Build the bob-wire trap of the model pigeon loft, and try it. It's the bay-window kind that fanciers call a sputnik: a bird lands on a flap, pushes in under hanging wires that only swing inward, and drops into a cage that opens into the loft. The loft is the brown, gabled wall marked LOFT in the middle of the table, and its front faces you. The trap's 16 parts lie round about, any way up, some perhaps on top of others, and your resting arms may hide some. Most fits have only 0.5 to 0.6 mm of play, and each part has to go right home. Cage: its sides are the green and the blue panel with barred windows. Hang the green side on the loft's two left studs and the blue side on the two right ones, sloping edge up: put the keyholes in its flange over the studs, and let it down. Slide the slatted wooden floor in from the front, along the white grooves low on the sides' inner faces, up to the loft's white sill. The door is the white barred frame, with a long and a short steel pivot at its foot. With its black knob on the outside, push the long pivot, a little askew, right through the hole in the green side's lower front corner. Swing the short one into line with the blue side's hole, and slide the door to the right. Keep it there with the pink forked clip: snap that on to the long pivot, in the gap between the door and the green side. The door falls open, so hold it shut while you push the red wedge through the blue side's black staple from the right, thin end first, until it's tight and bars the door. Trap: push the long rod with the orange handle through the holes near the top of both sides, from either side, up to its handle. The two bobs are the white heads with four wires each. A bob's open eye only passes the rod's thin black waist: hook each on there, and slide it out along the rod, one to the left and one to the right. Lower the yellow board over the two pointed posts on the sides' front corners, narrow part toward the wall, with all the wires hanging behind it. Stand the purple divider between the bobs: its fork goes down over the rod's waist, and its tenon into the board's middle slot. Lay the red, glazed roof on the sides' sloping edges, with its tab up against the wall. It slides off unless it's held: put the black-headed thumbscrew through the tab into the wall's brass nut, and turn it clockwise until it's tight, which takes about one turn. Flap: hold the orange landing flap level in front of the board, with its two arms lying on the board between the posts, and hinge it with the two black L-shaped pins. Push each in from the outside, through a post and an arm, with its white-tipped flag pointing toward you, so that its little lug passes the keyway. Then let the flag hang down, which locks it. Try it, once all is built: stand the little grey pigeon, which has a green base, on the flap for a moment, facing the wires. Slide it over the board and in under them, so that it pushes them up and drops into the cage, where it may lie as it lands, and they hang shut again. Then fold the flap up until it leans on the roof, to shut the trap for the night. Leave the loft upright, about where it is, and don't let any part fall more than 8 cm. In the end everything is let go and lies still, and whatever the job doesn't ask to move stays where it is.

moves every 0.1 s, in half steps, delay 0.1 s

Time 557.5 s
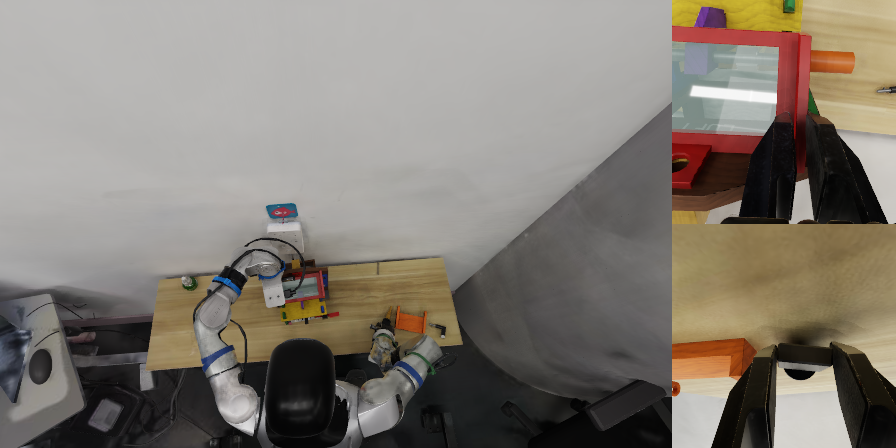C564 R544797305519580557406499533027e553722275 L461744319502600493401501484006e436694290

hold
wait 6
R498484499
R498468499
R496458503
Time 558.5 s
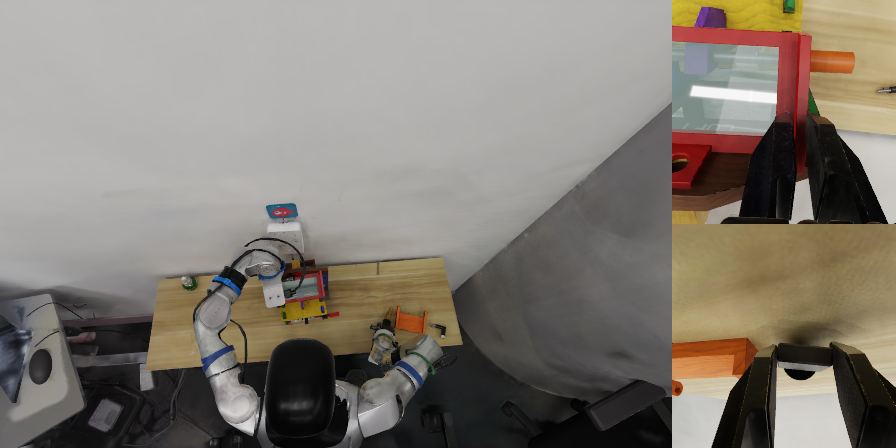C564 R545795304520582554406501534027e554719276 L461744319502600493401501484006e436694290

R496454509506500501490
R492470507505498503490
R496484507
R497492510
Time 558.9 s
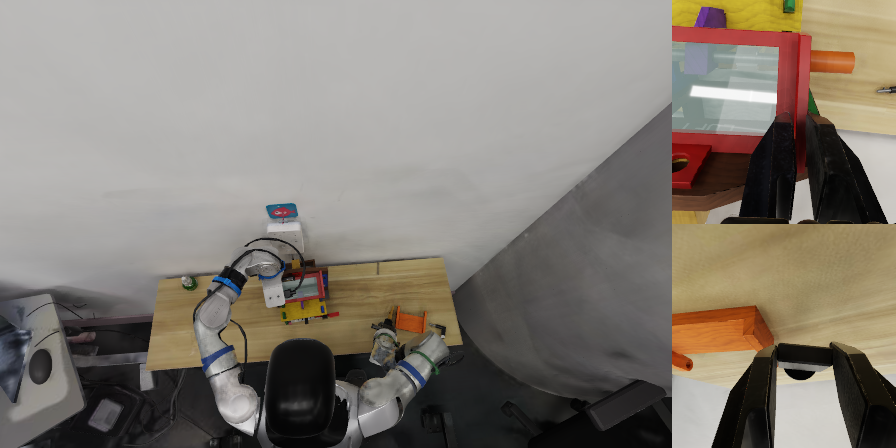C564 R545791303520582554406501533027e556716276 L461744319502600493401501484006e436694290

R496492512
R496492512
R496492512
R497494510
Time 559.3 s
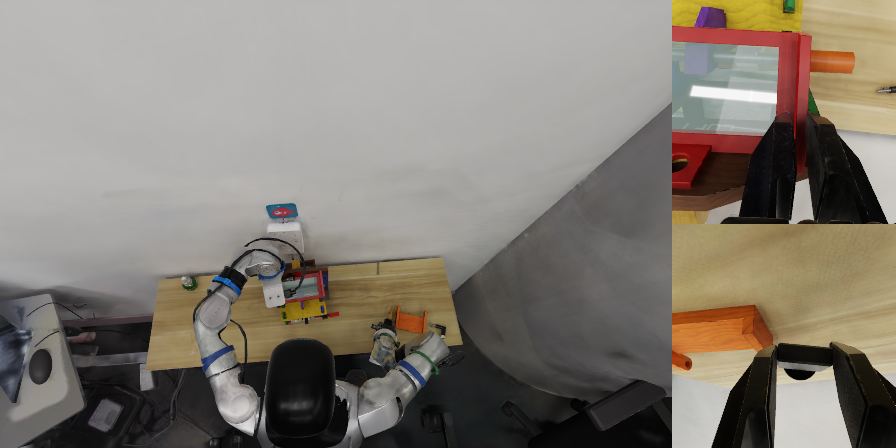C564 R544790304519581555406500533027e556716276 L461744319502600493401501484006e436694290

R499496506
R500496504
hold
hold
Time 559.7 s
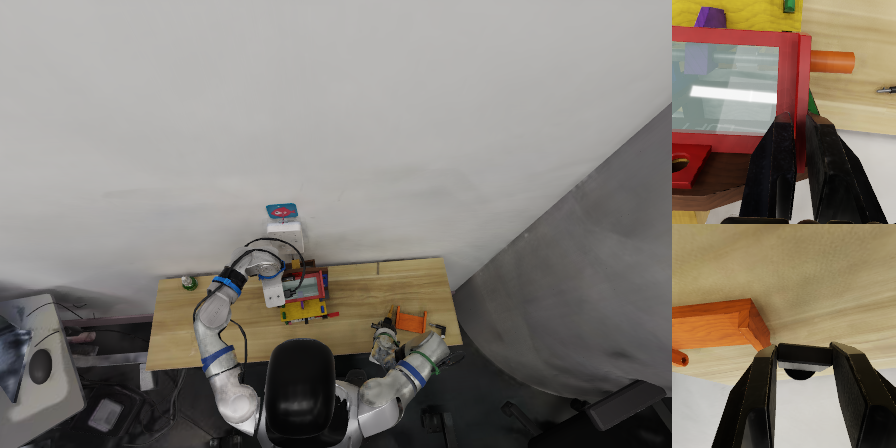C564 R544790305519581556406500533027e556716276 L461744319502600493401501484006e436694290

hold
hold
R490484515506500505490
R481468533515498510490
R463436557528496521490
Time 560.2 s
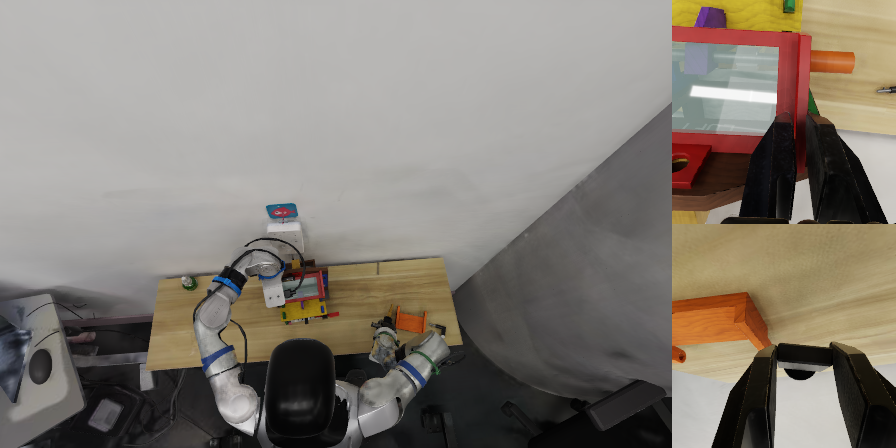C564 R544787307518579558406497533027e557714276 L461744319502600493401501484006e436694290

R446414573536494527490
R436394580541494529490
R428386578540492531490
R431376571541490529490
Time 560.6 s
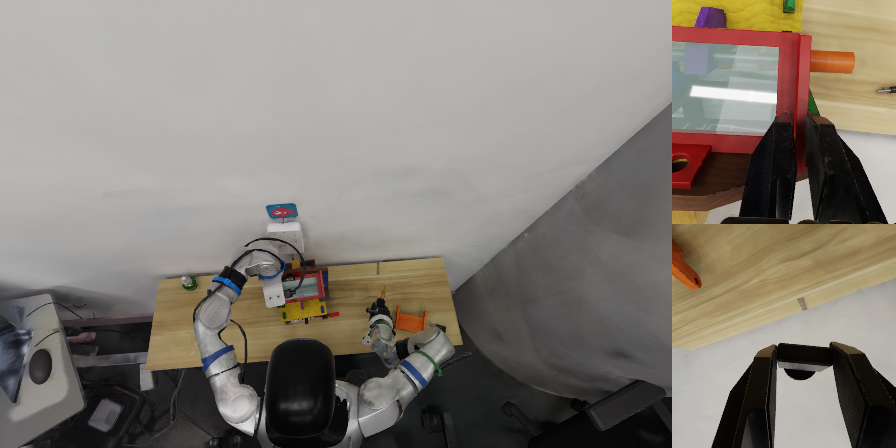C564 R535771320505566575407476527027e558709277 L461744319502600493401501484006e436694290

R431370566541490529490
R429366557541488529490
R431360548542488528490
R437354538543486526490
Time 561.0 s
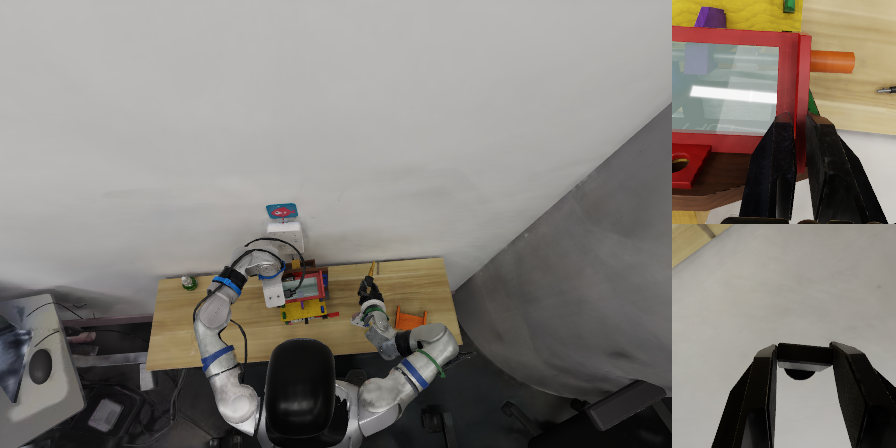C564 R524749330491546588411457514027e558702278 L461744319502600493401501484006e436694290

R437348529543484526490
R438344516543484526490
R439344506541484525490
R440350490539482526490
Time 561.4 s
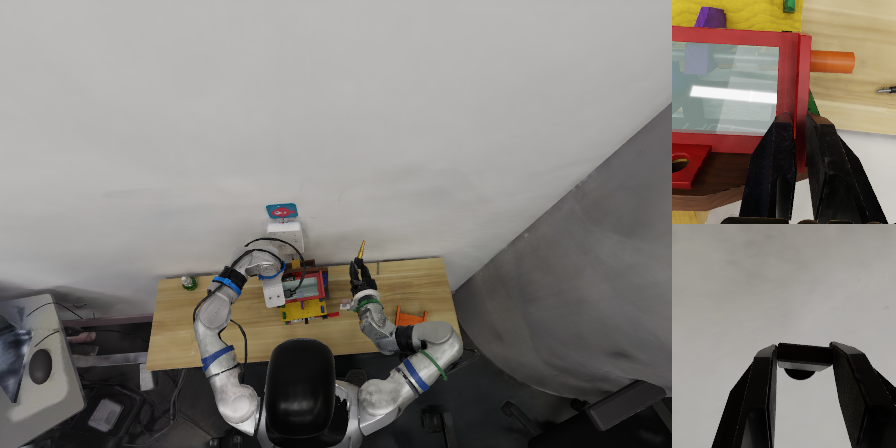C564 R514721334478519596418443492027e559695277 L461744319502600493401501484006e436694290

R444356479537480525490
R442412469517476524490
R437460464500472522490
R434528467479472516490
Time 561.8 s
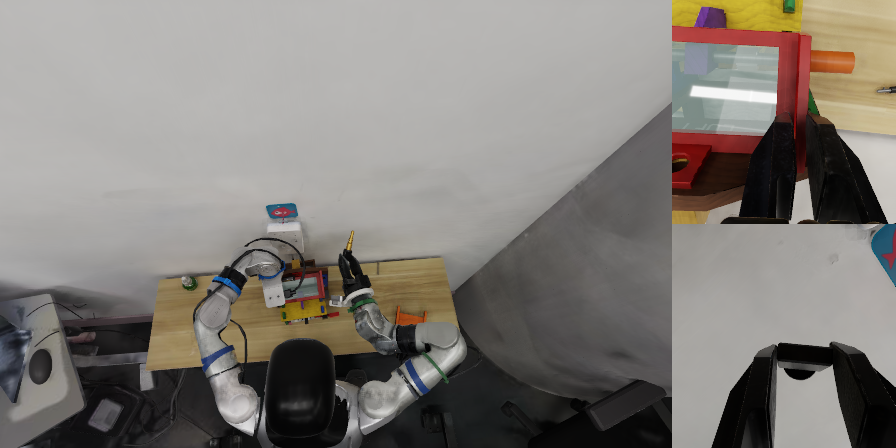C564 R506708330466507594427435478027e559693277 L461744319502600493401501484006e436694290

R431572468466470510490e492534516
R440578472466474505490e492538516
R453558479475480505490
R461530485487484505490
